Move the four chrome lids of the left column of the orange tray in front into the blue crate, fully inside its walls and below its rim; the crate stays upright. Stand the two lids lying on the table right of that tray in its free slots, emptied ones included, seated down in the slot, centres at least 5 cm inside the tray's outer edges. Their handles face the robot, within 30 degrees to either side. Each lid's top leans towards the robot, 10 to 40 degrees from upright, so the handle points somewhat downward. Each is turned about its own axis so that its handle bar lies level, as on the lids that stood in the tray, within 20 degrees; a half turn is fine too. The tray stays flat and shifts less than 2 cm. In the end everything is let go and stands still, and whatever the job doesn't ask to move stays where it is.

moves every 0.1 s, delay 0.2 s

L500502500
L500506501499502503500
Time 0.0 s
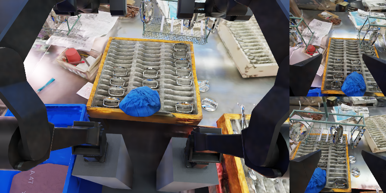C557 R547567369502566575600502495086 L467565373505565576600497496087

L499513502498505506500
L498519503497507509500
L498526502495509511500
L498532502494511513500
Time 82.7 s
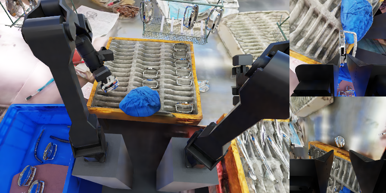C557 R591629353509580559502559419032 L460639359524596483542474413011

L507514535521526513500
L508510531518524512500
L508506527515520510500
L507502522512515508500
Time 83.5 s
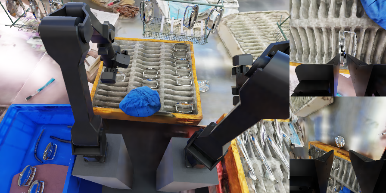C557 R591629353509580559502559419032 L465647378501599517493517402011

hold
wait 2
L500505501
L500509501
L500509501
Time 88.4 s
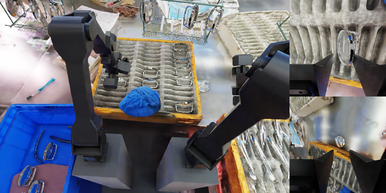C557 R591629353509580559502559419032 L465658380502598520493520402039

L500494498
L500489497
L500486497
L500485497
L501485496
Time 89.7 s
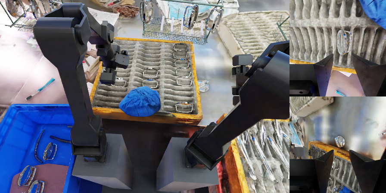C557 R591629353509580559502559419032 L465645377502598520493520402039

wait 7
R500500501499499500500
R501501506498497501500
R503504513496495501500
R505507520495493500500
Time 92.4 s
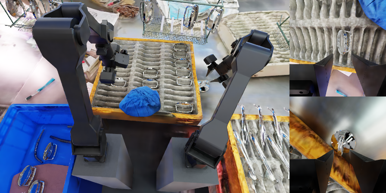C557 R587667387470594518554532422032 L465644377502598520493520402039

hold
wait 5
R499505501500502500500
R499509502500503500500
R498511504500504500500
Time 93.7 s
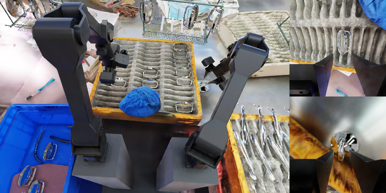C557 R586672388472594520549532419032 L465644377502598520493520402039

R498511503500504500500
R500507502
R499504502
R499503501
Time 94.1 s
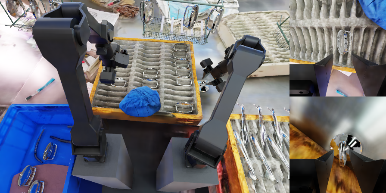C557 R585676390473594521545532416032 L465644377502598520493520402039

R500502501500500500494
R500501500500500500494
R500500501500500499488
R499500500499500500488
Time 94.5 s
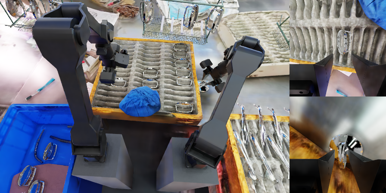C557 R585677390473594521544532416023 L465644377502598520493520402039

R500501500500500500489
R501500500500500500493
R500501499500500500495
R500500500500501500494
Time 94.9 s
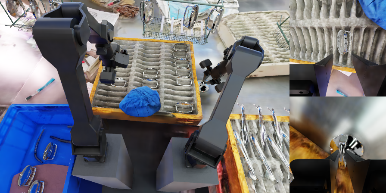C557 R585677390473594521545532416010 L465644377502598520493520402039

R500500500500500500495
R500501500500500500495
R502494499500500500504
R502489497
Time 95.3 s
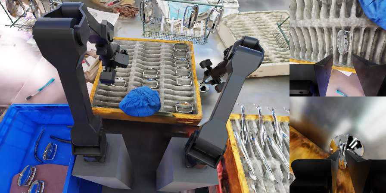C557 R585677390473594521544532416010 L465644377502598520493520402039

R504486496
R504485498
R504486497
R504485497
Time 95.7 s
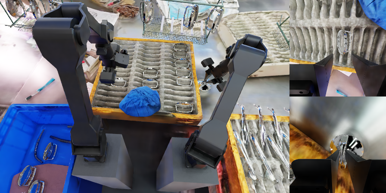C557 R586673389473594521544531416010 L465644377502598520493520402039

R503490499
R500496500
hold
hold
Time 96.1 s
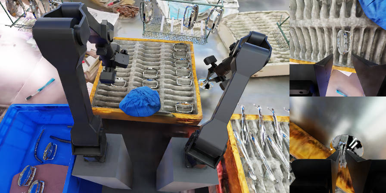C557 R587669388473594521544531416010 L465644377502598520493520402039

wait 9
R501498499
R502494499502502499500
R504488498503504498500
R507482495505506497500
R509476494507508497500
R509472491508509497500
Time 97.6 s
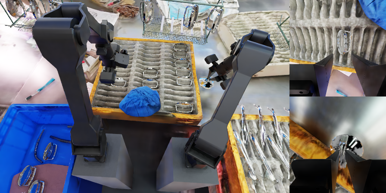C557 R588664387476594526541534416010 L465644377502598520493520402039

R509469487509511497500
R508467483511512496500
R506466481512512496500
R503468477511512497500
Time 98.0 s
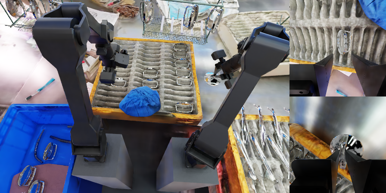C557 R592652383487590541531543415010 L465644377502598520493520402039

R502469475511512497500
R500472474512511497500
R498475473512510497500
R497479472511510498500
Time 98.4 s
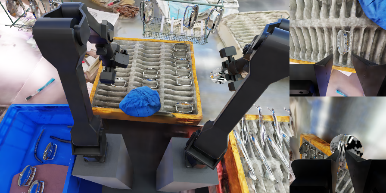C557 R593639375500583556520555419010 L465644377502598520493520402039

R495482474510509498500
R495486477509508498500
R495489481507506499500
R497493485505505499500
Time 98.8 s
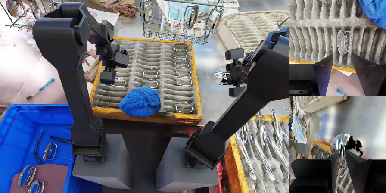C557 R591631365511574567513566426010 L465644377502598520493520402039

R498496491503503499500
R499499496
hold
hold
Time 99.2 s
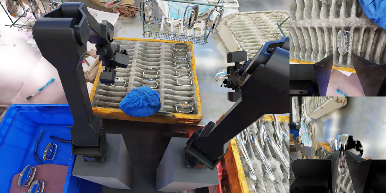C557 R590629361515570570511569429010 L465644377502598520493520402039

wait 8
L497500499499498500500
L491499492496494498500
L483497484492489496500
L477494476489483493500
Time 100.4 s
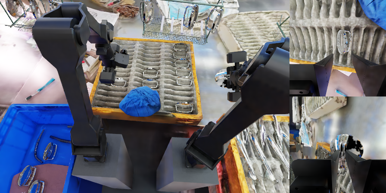C557 R590629361515570570511569429010 L463644376502598518496518402039

L473490469486478491500
L473487462484474489500
L474484457482472488500
L477479455482470487500
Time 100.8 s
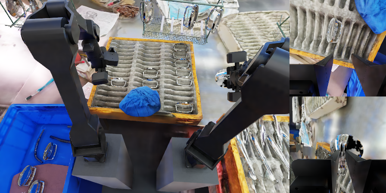C557 R590629361515570570511569429010 L453640365509600501525498403039

L481476455482469487500
L486473458483469487500
L490472461484471487500
L494473467486474488500
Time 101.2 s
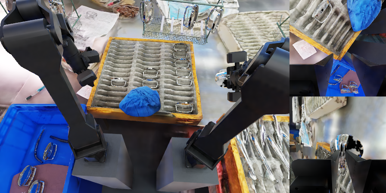C557 R590629361515570570511569429010 L444631348529594484560469426039

L497476473488479490500
L499481480491484493500
L500488489495490496500
L500495496498496498500
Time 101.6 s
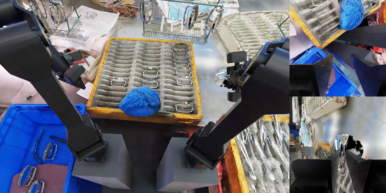C557 R590629361515570570511569429010 L442621337546586479573449454039

hold
hold
hold
hold
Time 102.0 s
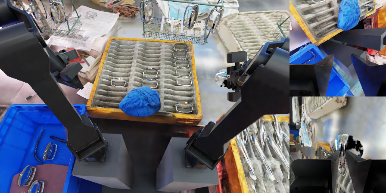C557 R590629361515570570511569429010 L442619336548585479574448458039

R498500502500499500500
R490501507501497501500
R480502515502494501500
R468503521504491501500
R457504524505489501500
R447505526505487502500
R436505525506485503500
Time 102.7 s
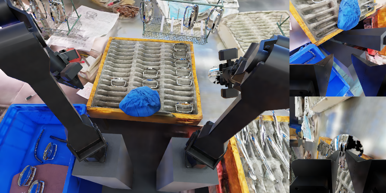C557 R581629368508567574517572433010 L442619336548585479574448458039

R426505523506483504500
R417505517506481504500
R410504510507479505500
R405504500507479506500
